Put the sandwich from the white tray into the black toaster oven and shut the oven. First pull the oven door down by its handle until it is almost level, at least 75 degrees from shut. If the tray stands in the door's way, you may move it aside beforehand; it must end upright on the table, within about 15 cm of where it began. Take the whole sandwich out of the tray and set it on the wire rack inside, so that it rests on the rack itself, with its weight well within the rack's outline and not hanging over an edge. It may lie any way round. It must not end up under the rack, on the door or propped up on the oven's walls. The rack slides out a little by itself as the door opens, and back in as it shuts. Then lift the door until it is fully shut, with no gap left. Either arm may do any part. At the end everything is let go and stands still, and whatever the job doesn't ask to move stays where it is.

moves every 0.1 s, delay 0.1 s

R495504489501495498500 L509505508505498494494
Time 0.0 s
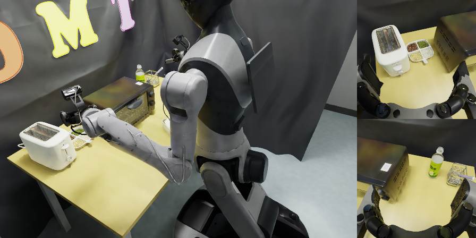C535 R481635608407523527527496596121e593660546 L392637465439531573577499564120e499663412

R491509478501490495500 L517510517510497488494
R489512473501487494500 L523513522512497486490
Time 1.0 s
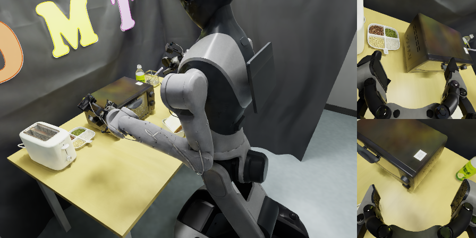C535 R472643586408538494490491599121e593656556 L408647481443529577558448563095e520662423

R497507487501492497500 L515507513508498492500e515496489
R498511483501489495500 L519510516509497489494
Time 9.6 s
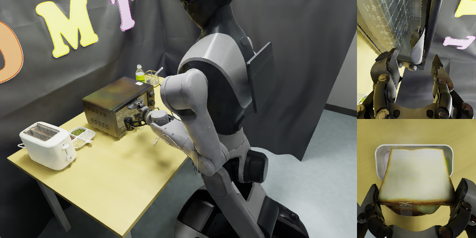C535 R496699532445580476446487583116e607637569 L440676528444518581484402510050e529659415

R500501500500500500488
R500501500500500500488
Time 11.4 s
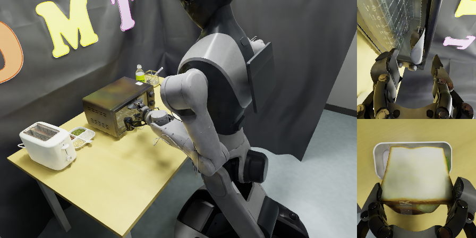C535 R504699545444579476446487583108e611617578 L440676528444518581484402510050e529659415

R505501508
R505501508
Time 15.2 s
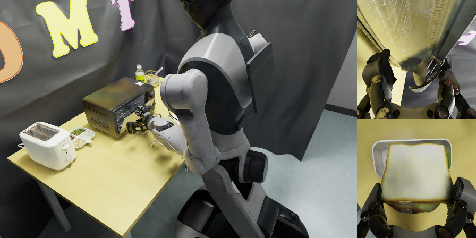C535 R506699549444580476446487583108e610611581 L440687535445511583490401507072e522662417

Re500500500 L518518487492500490492e512495490
Re500500500 L507511494497500496492e498500491
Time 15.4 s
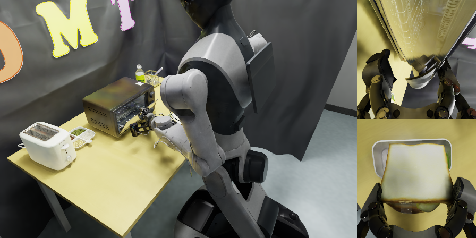C535 R506699549444580476446487583108e610611581 L446691531447525581479403516072e526660415

L510516491492500495494
Re500500500 L510515491492501495500e499499491
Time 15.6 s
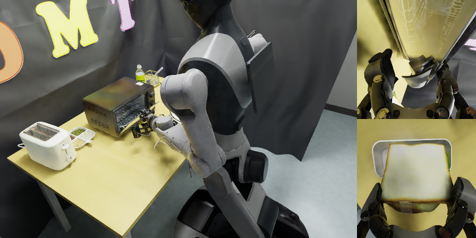C535 R506699549444580476446487583108e610611581 L447693530448528580476405518067e526660413

L516519488491501492500
Re500500500 L510513491493500495492e499499492
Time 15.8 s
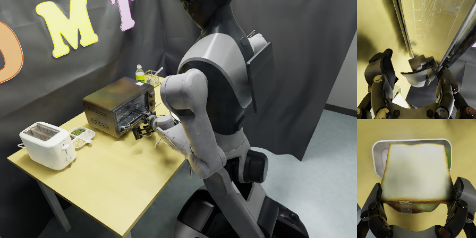C535 R506699549444580476446487583108e610611581 L450696528450535579472407524066e526660411

L512516490490500494492
Re500500500 L508512494492501496495e496501495
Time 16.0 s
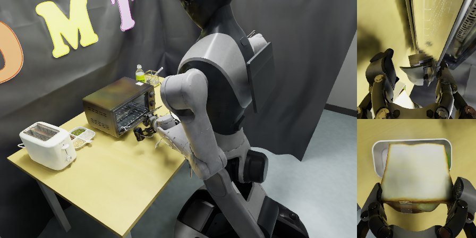C535 R506699549444580476446487583108e610611581 L451699527450540577469409527064e526660410

L511513492491501494500
L512518491485502492491
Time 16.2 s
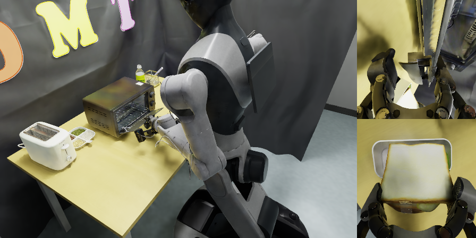C535 R506699549444580476446487583108e610611581 L454703525453549574465413536059e526660410

L511519491482502492491
L506514495483502494488
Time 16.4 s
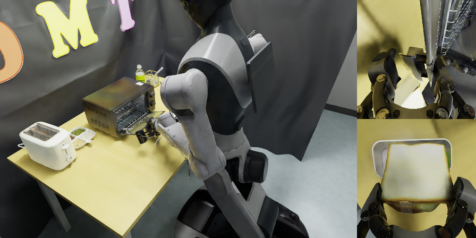C535 R506699549444580476446487583108e610611581 L457708522458561567460421547054e525660411

L504512498483502495492
L501506500491502497495
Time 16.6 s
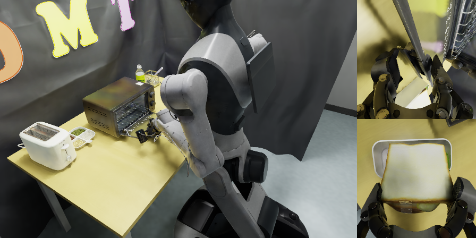C535 R506699549444580476446487583108e610611581 L458711520462571559458430557048e524661414

L500501502
L499486495
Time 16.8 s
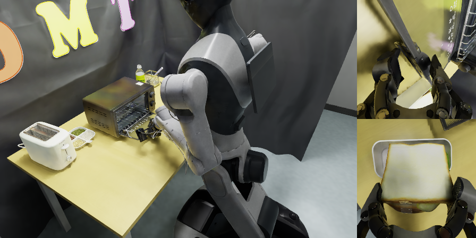C535 R506699549444580476446487583108e610611581 L458712520464574556458433561045e523661416

L497472489
L497471490
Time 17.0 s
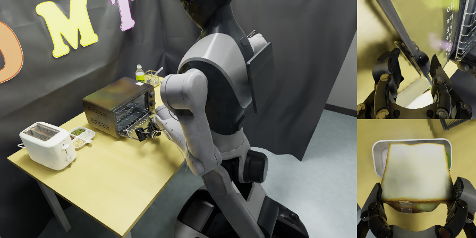C535 R506699549444580476446487583108e610611581 L458709519464575556458434562045e523661415

L497476483501501505500
L497479474501503508500
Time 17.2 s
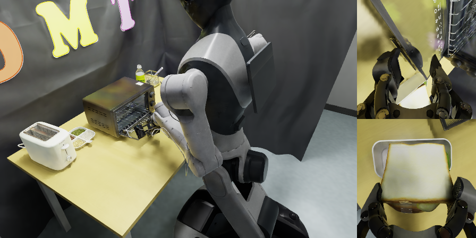C535 R506699549444580476446487583108e610611581 L457703517463574557459432561045e523661413

L499488481501503506500
R501493500 L498494478501504508500
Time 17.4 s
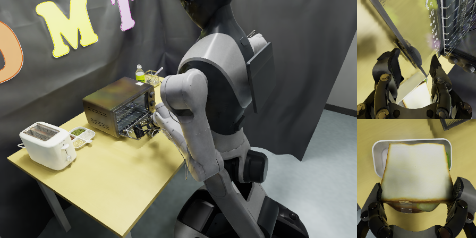C535 R506699549444580476446487583108e610611581 L456699513460572558463430561045e523660408

R502486501 L496495470502505513500e502486457
R502489499 L497499474500504510500e504487466
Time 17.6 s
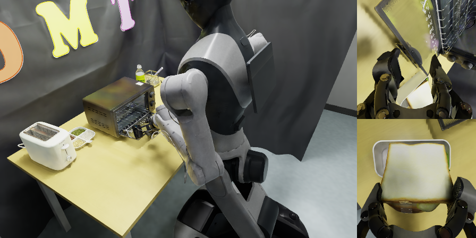C535 R506697550444580477446486583108e610610581 L455697508457567560471426561045e523659401

R503486499 L499500475500504508500
R503482499499499500500 L497495476502505510500
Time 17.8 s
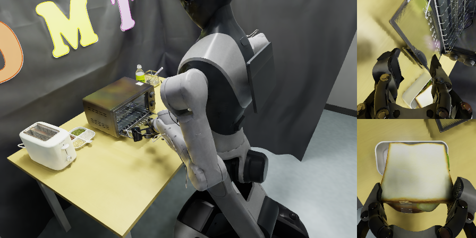C535 R507695550445580476445487583108e613610579 L455696503454563562478424561045e523656393

R500480500 L497500473500504510500
R500489500 L499500484500502506500
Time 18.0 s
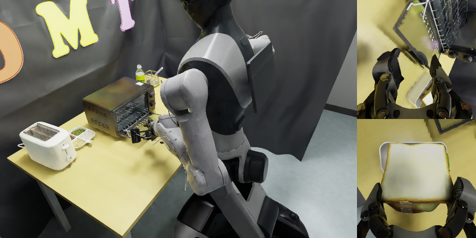C535 R508691550445580475444487582108e616611576 L454695498451559565486422561045e523653387

R500490499 L499500487500502504500
R501489499500499500500 L498498487501502505500
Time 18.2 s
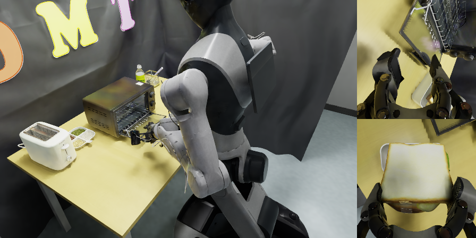C535 R507690550445580476445487582108e617612574 L454695496450558565489422561045e522651383

R500488500 L498499486500502505500
R501490500 L499499489500502504500
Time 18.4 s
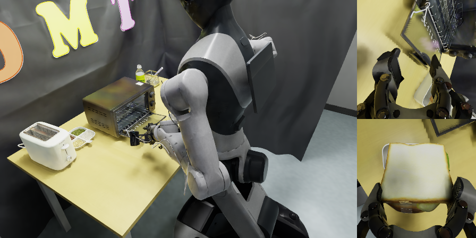C535 R508687550445580475444487582108e618612573 L453694493449555567494421561045e522648380

R501492500499499500500 L498499491501501504500
R500493499 L499499491500501504500
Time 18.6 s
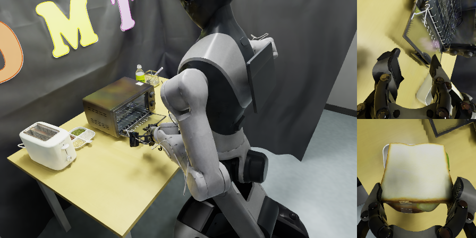C535 R508685550445580475444487582108e619613572 L453694491448553568497420560045e522647377

R500493501 L500501491500501503500
R501493500 L499500492500501503500
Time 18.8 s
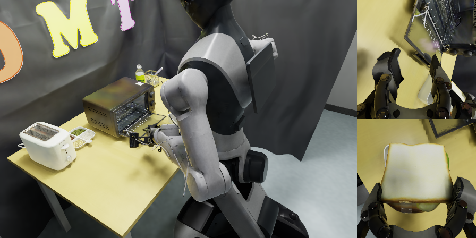C535 R508684550446580474443488581108e620613571 L453694490448551568500420560045e522645376

R500494499 L499500493500501502500
R500497499 L499500496
